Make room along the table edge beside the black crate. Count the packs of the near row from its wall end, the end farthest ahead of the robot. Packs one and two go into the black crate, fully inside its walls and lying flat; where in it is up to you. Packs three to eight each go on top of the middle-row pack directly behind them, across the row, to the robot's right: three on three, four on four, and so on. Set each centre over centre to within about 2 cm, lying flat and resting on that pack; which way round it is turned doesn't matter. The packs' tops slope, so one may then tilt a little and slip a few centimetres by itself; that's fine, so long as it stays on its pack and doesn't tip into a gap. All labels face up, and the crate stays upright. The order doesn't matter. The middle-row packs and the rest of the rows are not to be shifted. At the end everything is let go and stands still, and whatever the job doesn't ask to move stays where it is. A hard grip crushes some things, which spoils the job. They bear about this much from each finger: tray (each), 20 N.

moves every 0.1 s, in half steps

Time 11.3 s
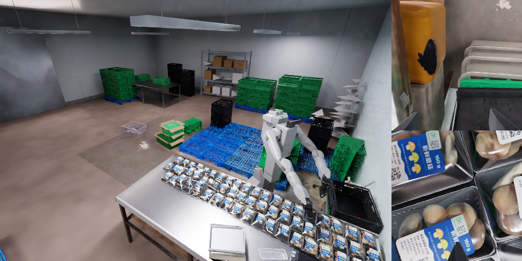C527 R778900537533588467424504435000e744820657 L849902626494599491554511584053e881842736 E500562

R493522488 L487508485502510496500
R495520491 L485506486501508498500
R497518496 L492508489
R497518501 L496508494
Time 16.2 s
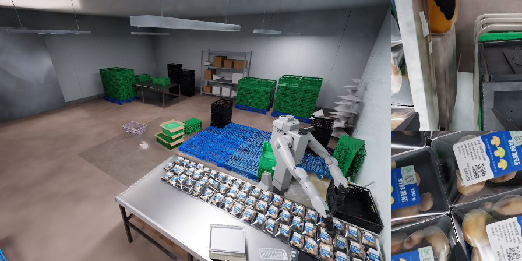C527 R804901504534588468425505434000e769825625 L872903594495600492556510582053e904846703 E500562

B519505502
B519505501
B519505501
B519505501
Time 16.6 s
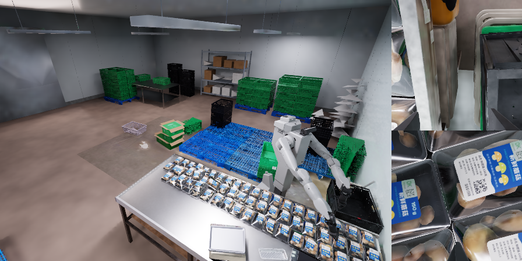C527 R808901500534588468425505434000e773825621 L876903590495600492556510582053e908846699 E500562

B519504501
B519504502
B519504502
B520505501
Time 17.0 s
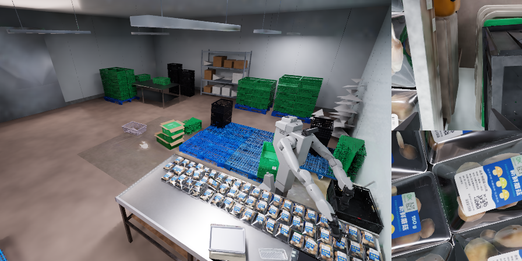C527 R811901497534588468425505434000e775825617 L879903587495600492556510582053e911846696 E500562

B520505501
B520505501
B519505501
B519505502
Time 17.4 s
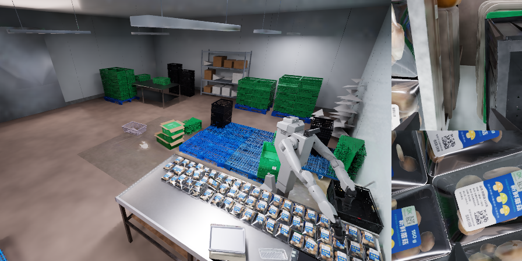C527 R815901492534588468426505433000e779825613 L883903583495600492556510582053e914846692 E500562

B519505502
B519504501
B519504501
B519504501
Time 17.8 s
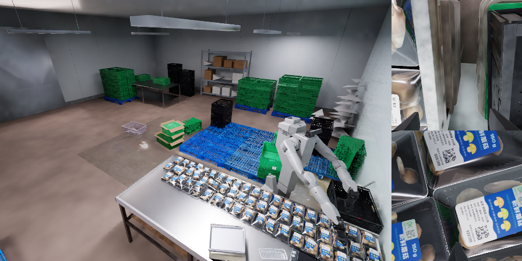C527 R818901489534588468426505433000e782825610 L886903580495600492556510583053e917846689 E500562

B519505501
B519505502
B520505501
B520505501
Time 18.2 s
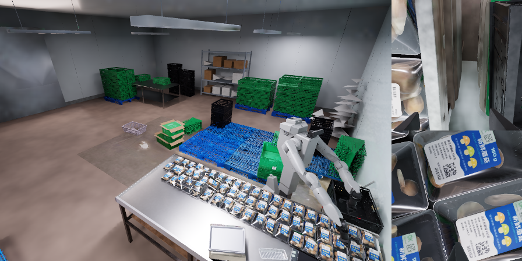C527 R822901485534588468426505433000e786825605 L890903576495600492555510583053e920846685 E500562

B520505501
B519505502
B519505502
B519504502
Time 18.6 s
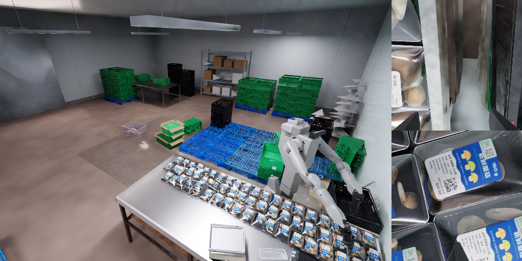C527 R826901481534588468426505433000e789825602 L893903572495600492555510583053e924846682 E500562

B519504501
B519504501
B519505501
B519505501
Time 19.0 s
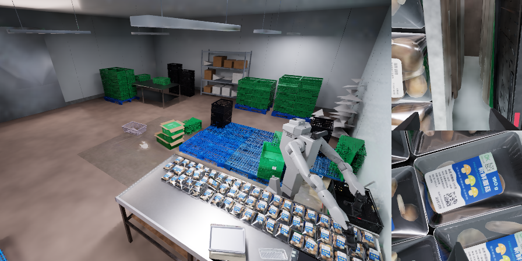C527 R829901478534588468426505433000e792825598 L896903569495600492555510583053e926846679 E500562

B520505501
B520505501
B520505502
B520505502
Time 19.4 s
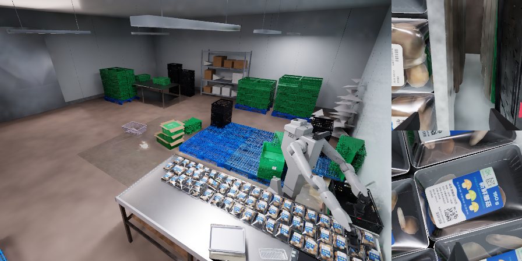C527 R833901474534588468426505433000e796825594 L900903565495600492555510583053e930846675 E500562

B519504501
B519504501
B519504501
B519505501
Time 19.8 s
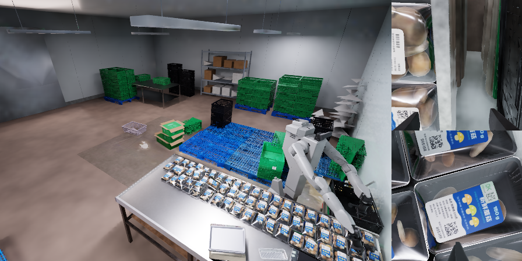C527 R836901470534588468426505432000e799825590 L903903561495600492555510583053e933846671 E500562

B519505501
B519505502
B519505502
B519505502
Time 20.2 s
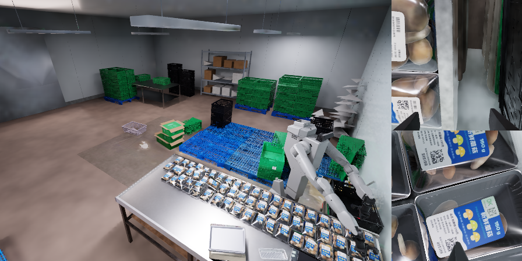C527 R840901466535588469427505432000e802825586 L907903558495600491555510583053e936846668 E500562

B520505501
B520505501
B520504501
B519504501
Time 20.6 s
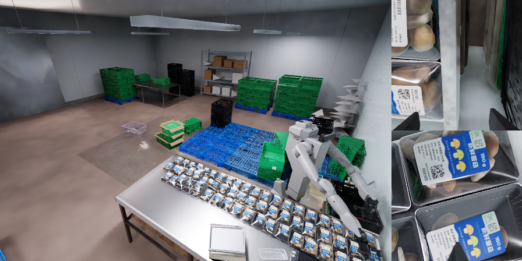C527 R844901463535588469427505432000e806825583 L910903554495600491554510583053e939846664 E500562

B519504501
B514504501
B509503501
B505502501
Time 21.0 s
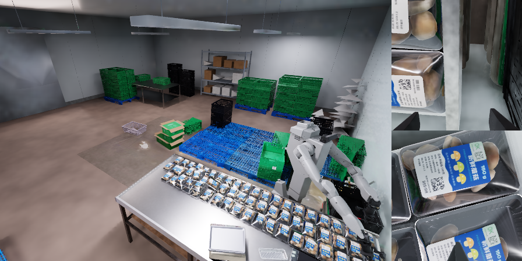C527 R847901460535588469427505432000e808825580 L913903552495600491554510583053e942846661 E500562

hold
hold
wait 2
R522506519499496502500 L504506500
R544510537499492502500 L512508499
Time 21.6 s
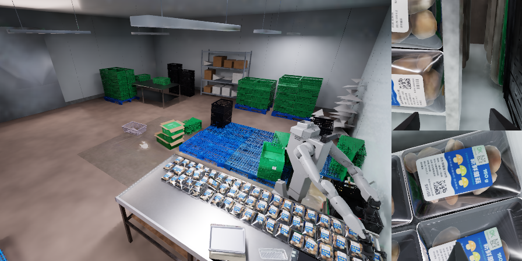C527 R850900460535588468428504431000e805825579 L913903552495600492554510583053e942846661 E500562

R560508553500490500500e391528500 L517512498503500499500
R554518563501490503500e413530505 L519514499
R558522565501490503500e443528508 L520510497
R557518558500490500500 L514510496501500498500
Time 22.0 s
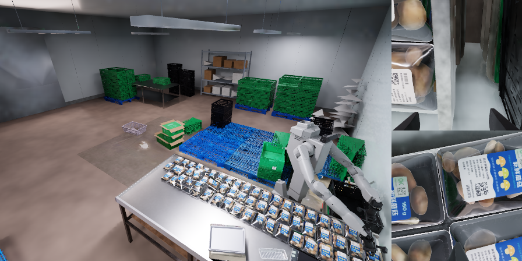C527 R859902470535589469431502427000e790829579 L917905552495600493554508584053e942846661 E500562

R557516551500490500500 L515510497e507488492
R560514553500490500500 L515510497503500499500e507486492
R542510536 L515504497
R544508537500494500500 L517502493
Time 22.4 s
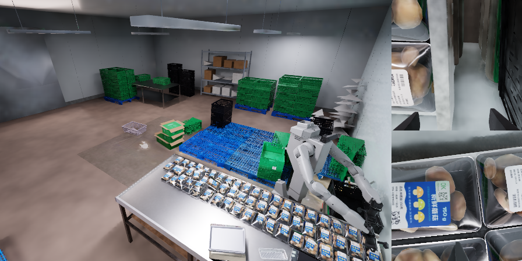C527 R870903478536588471436501423000e789832581 L918907551496600495555507583053e942844660 E500562

R546512541499494502500 L516506495501500498500
R560514553500492500500 L517510498
R543514539502494501500 L513508498
R543514539502494501500 L513508498501500498500
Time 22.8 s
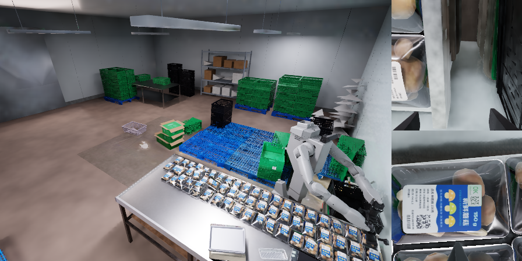C527 R878905486536589471439500421000e789834582 L921907551496600495555506583053e943844660 E500562

R553510545500492500500e509502500 L517510498
R563512552500490500500e512502499 L520510497501498498500
R550506538500492500500 L511508497
R548510533498494499500 L512516495501500498500
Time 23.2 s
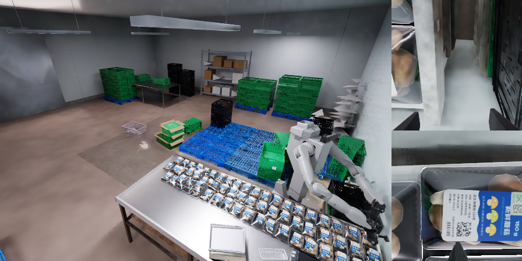C527 R887907494537589474443499418000e792835582 L925909551497600496554505584053e942844659 E500562

R549524540500494500500 L511524492
R555528546501492498500 L511528492504500497500
R542524536501494498500e518502501 L506520497
R524536522503494499500e521500500 L499528493
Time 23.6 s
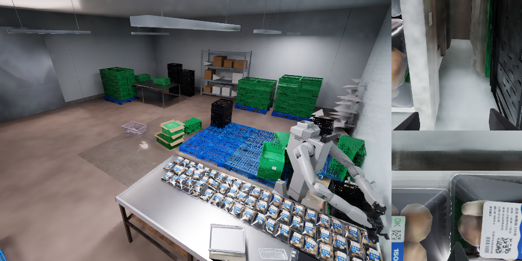C527 R895911500538589475446500416000e795836583 L927913550498600498554502584053e940844658 E500562

R509538505 L496538491
R500536491501500498500 L491544491
R504530497 L492536493
R502526501 L493528496
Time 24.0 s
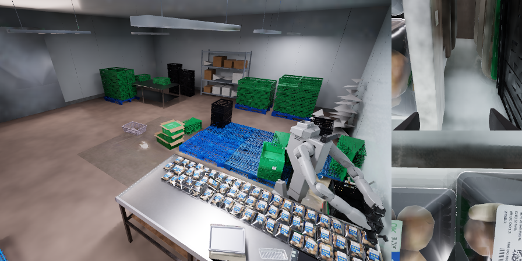C527 R896918501539589477447501415000e799838584 L926919548498600497554503584053e936844655 E500562

R503520499501498498500 L496524500
R505518503e513496498 L496524498
R504518502e513496498 L496524498
R504514497 L496522500
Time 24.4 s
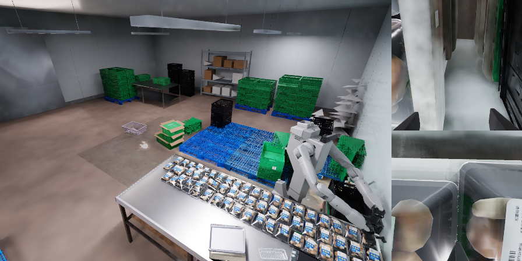C527 R895923502540589479448503415000e800838584 L926922547498600497554503584053e934845654 E500562

R503512495501500498500 L494522499
R504514497 L495522497
R503510499 L496516500
R504506500 L495510502
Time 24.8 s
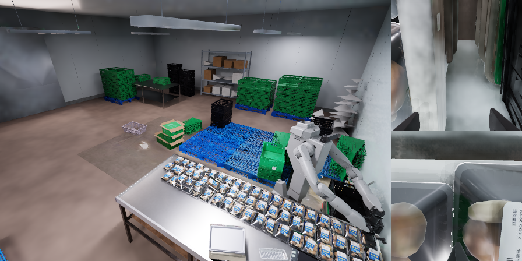C527 R895925501540589479448503415000e802838585 L926925547498600498554503584053e933845653 E500562

R504502502 L499508502
L499506502
L497506501
L499506502
L499506502
hold
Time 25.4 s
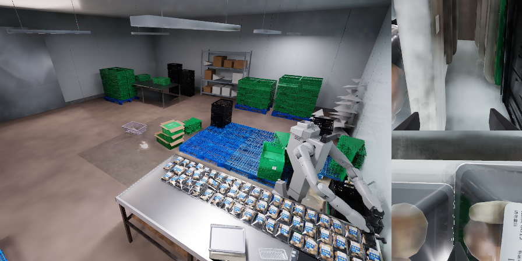C527 R895925501540589479448504415000e802838585 L925925547498600498554503584053e932845653 E500562

hold
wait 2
L499506497
L499508497
L497508496
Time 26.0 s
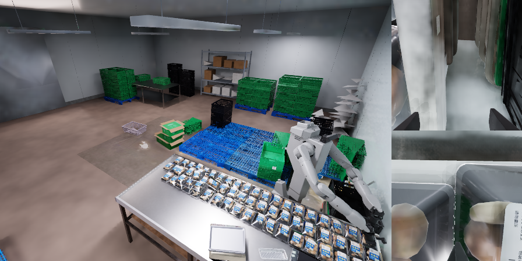C527 R896925501540589479448504415000e802838585 L925926547498600498554503584053e932846653 E500562

L497508496
L499510497
L500510500
L500510500
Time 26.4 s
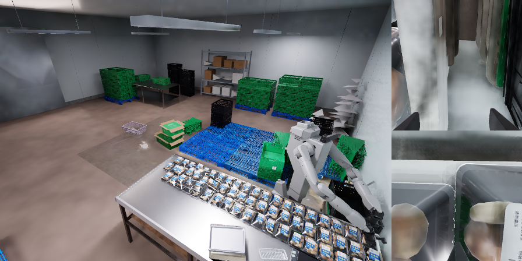C527 R896925501540589479448504415000e802838585 L925927546498600497554503584053e931846652 E500562

L500510500
L500510500
L499510502
L500500500
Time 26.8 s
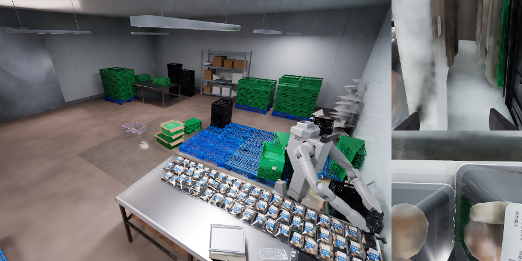C527 R896925501540589479448504415000e802838585 L925928546498600498554503584053e930846652 E500562

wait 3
R499510502 L498500499
R498514504 L494500494
R497518505503500499500 L490498493
R497518505 L485496490
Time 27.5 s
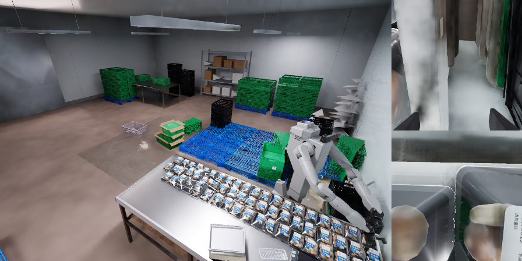C527 R896925501541589479448504415000e802838585 L924928546498600498554503584053e929846652 E500562

R497518505 L483494489
R496520507 L485496490
R496520507 L489496492
R497520505503500499500 L494496494
